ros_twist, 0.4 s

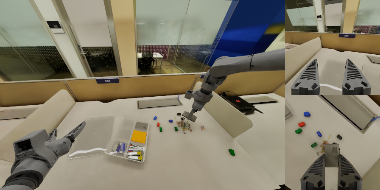R 450 -355 106, 0 0 -100, 70 -71 0, 58. L 285 411 234, 86 32 -39, 35 -94 0, 119. Base. Camera 56 27 631, 78 0 -62, 0 -100 0

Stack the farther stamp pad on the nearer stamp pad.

right_twist: {linear: {x: -0.017, y: 0.148, z: 0.005}, angular: {x: 0.01, y: 0.02, z: 0.21}}
right_gripper: {position: 0.047}
left_twist: {linear: {x: 0.000, y: 0.000, z: 0.000}, angular: {x: 0.00, y: 0.00, z: 0.00}}
left_gripper: {position: 0.119}
cmd_vel: {linear: {x: 0.000, y: 0.000}, angular: {z: 0.000}}
